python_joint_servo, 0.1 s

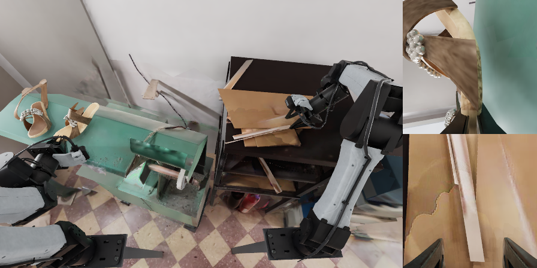R joints -21 135 113 -83 -29 -116, 403 -379 368, -3 52 -85, 100 3 -2, 48. L joints 36 82 9 59 32 99, 313 431 420, 97 7 -21, -21 0 -98, 6. Camera -22 -4 934, 55 -3 -83, -4 -100 2
right.servo_j([-0.366, 2.354, 1.975, -1.444, -0.498, -2.028])
right.gripper.move(0.048)
left.servo_j([0.637, 1.436, 0.162, 1.024, 0.552, 1.720])
left.gripper.move(0.006)

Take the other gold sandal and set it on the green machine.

right.servo_j([-0.366, 2.354, 1.975, -1.444, -0.499, -2.028])
left.servo_j([0.644, 1.445, 0.140, 1.048, 0.528, 1.700])
left.gripper.move(0.022)
